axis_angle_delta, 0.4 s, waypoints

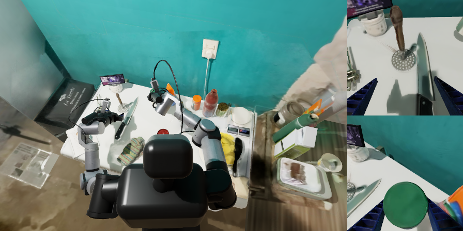R 652 69 141, 76 30 -58, 37 -93 0, 65. L 533 327 101, 77 -21 -60, -27 -96 -1, 103. Camera -122 -38 1167, 50 -1 -87, -2 -100 0

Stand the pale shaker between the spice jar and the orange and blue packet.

right position: -6.8 -3.8 0.8; rotation: 0.01 0.05 -1.00 2.9; gripper: 2.5
